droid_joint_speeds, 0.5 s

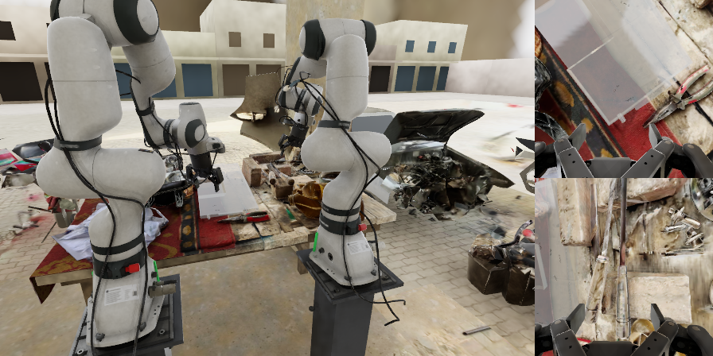R joints -7 10 -5 -125 26 135 -25, 567 -367 179, 12 27 -95, -7 -96 -28, 89. L joints -11 0 -21 -151 -4 162 10, 411 49 124, 16 -12 -98, -63 -78 0, 89. Camera -681 145 562, 90 -29 -34, -30 -95 0

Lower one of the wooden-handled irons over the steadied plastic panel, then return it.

[-0.01, 0.00, 0.00, -0.01, 0.02, 0.01, -0.02, 0.00, 0.00, 0.00, 0.00, 0.00, 0.00, 0.00, 0.00, 0.00]
